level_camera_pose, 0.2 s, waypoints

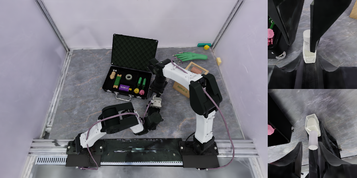R 103 797 405, -2 100 0, 84 1 -54, 28. L 104 838 389, 19 10 98, 98 2 -20, 21. Camera 859, -2 87 50, 100 3 0
R526699351498600500584501446028 L526710347519510598598502480021

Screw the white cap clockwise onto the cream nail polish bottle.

R526700351499600499600501499028 L526710347519510598598502480000
